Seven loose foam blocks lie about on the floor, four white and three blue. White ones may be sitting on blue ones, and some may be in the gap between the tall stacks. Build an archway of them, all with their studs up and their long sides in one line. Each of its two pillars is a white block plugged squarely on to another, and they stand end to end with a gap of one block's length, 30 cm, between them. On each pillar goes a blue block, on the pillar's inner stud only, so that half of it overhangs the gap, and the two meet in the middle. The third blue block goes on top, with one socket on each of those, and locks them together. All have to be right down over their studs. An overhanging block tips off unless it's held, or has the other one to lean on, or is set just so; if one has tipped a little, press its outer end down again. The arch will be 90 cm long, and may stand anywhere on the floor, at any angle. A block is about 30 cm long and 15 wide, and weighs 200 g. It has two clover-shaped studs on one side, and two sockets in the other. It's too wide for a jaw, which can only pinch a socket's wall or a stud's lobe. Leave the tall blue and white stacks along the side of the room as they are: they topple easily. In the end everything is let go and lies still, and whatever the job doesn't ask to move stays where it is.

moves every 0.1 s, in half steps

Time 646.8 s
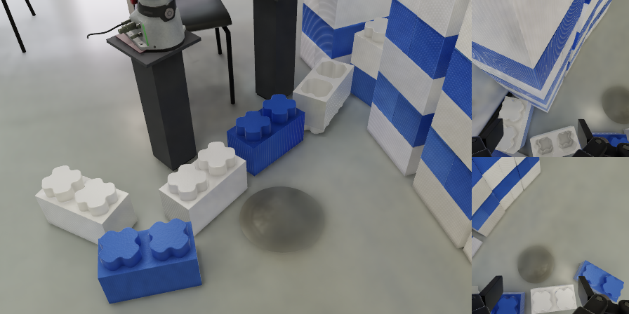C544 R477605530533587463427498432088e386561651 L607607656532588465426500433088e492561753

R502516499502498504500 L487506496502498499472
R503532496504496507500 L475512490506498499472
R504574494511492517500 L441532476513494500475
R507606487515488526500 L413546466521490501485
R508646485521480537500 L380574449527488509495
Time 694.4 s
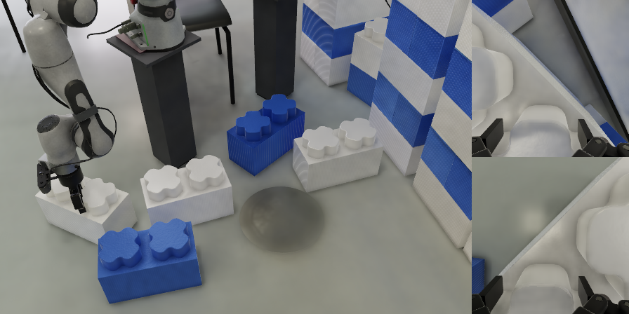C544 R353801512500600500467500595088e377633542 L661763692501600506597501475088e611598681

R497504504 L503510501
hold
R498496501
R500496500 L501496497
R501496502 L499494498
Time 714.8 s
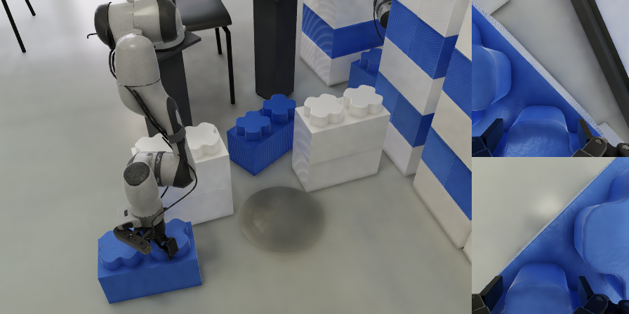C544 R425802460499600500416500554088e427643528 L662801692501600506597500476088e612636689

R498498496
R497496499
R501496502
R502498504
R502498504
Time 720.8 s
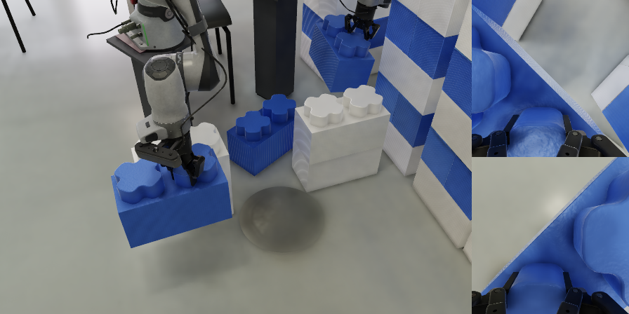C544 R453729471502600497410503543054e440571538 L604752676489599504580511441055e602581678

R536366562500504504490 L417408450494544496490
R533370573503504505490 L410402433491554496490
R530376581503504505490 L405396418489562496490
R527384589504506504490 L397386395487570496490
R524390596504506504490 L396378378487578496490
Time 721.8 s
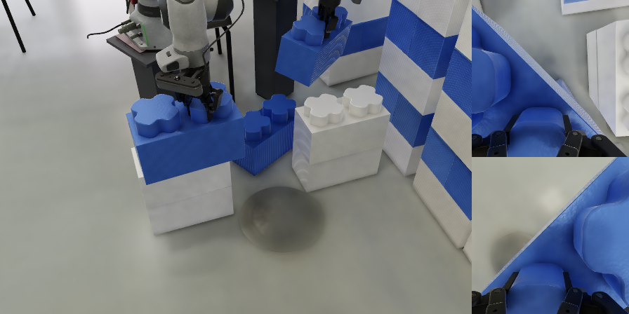C544 R464703506499600501409499541054e443544568 L564719639491600504513505401055e560550668

R520470620499508503490 L423372322487566493490
R535480612496508500490 L429384307488558490490
R544486605496508500490 L436396299490552489490
R554492594495508498490 L443420291491544487490
R561496586495508498490 L448440282494540488490
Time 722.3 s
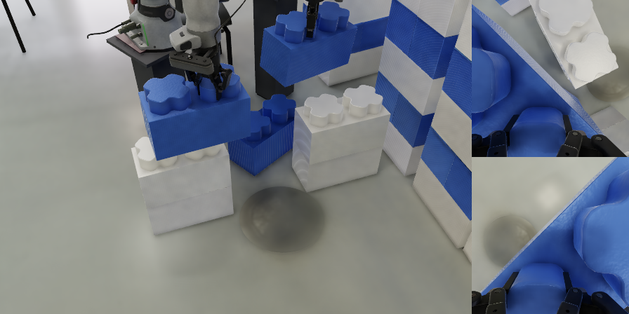C544 R470703529497600501409497541054e443540578 L548700607496600500477499403055e543543672

R566500572495508498490 L452470278495536487490
R567504565496508497490 L457496273495534487490
R558510544496508497490 L465530285497530486490
R550518528496508497490 L470552300498526487490
R539522511496508497490 L483572338499520489490
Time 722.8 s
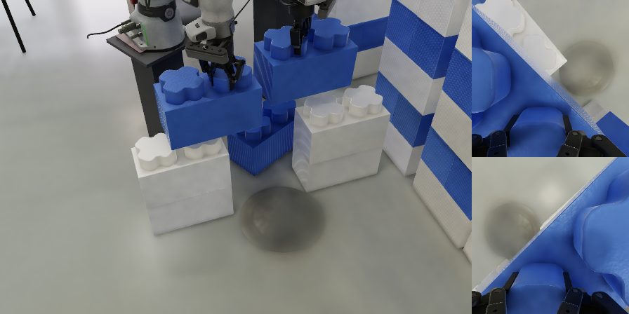C544 R479706542498600500409498541054e447540580 L537699574502600498458499409055e538551659

R535528502496510497490 L494580369499514489490
R529528494497510499490 L507572407498508492490
R527528491499510498490 L514560435498504492490
R525518487499510498490 L516534452497502495490
R525510483499508498490 L515514459496502496490
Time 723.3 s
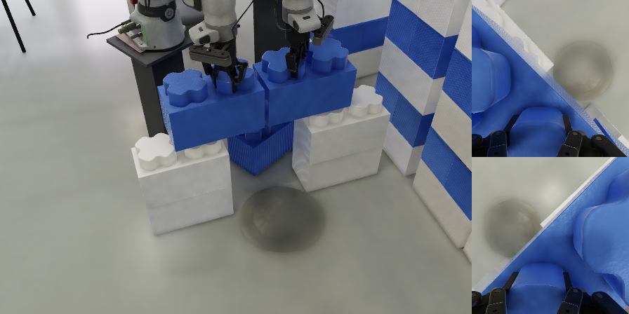C544 R480710545499600500409499541054e452542577 L536711565504600500454501411055e537563647

R522504478499508498490 L514498461494502496490
R520502474497510499490 L513492464494502496490
R519500475497510499490 L512492467494502496490
R520500477497510499490 L513494469496502496490
R514500479500508500490 L511496474496502496490
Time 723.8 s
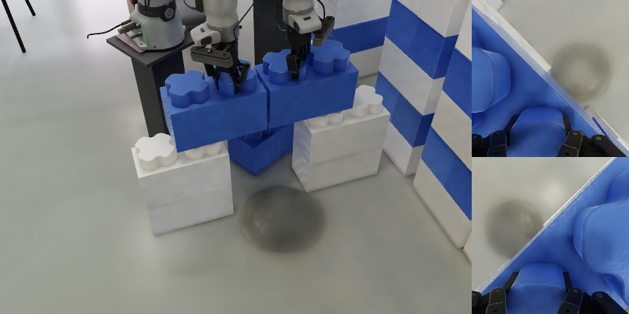C544 R482710543499600499410500543054e453543576 L536710562505600498454501411055e537564647

R509502487 L509500482
R504502494 L504504491
L501504497
R498500505
R498498505
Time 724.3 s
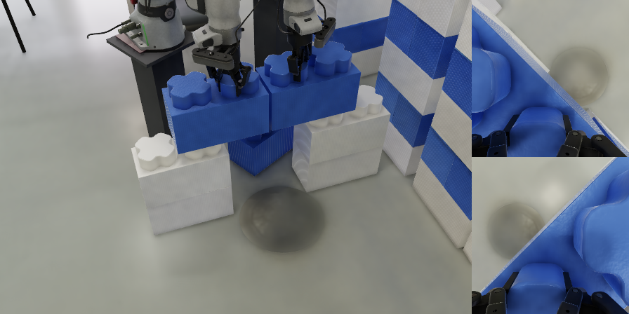C544 R483711541499600499411499545054e454544575 L537711560506600497453500412055e537565646

R498498505
R499496503
R498496501
R498496501
R500496500
R500496500
R500496500
R513504503 L496504497
R527512504 L495510494
R525512505 L495510494
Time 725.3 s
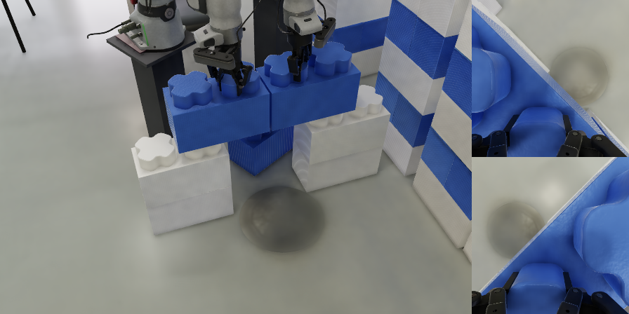C544 R484711542499600499410499544054e454544576 L537711560506600497453500412055e537565646

R521512505 L495510494
R511514504 L495508494
R505512502 L495508494
R503522501 L496516496
R503532501 L496526496
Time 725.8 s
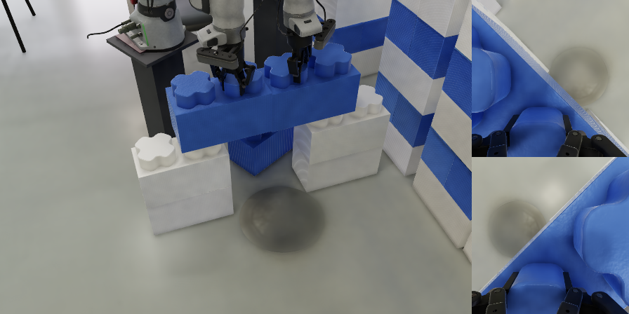C544 R486711543499600500410499544054e456544575 L537712560506600498453501412055e537566645

R505546497 L496536496
R508556494 L496546493
R508562494 L499550494
R507566496 L499554494
R505562502 L500550500
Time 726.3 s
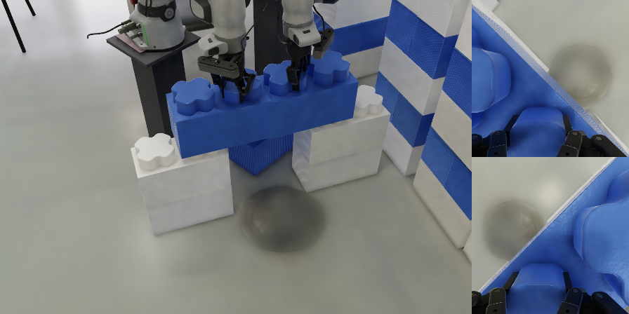C544 R485719543497600500410497544054e461549570 L537720560505600498453501412055e537571642

R501558506 L499544503
R503544505 L501528502
R504530503 L502514499
R505518502 L503504496
R505510502 L504498498
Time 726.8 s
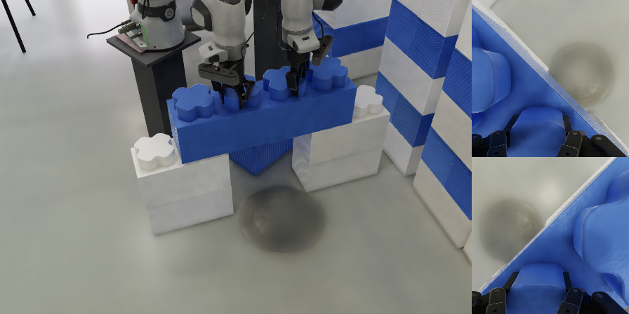C544 R485724543497600500410497544054e465554565 L536725560505600498453501412055e537574640

R505508502 L504500498
R505506502
R504504503
R504502503
hold
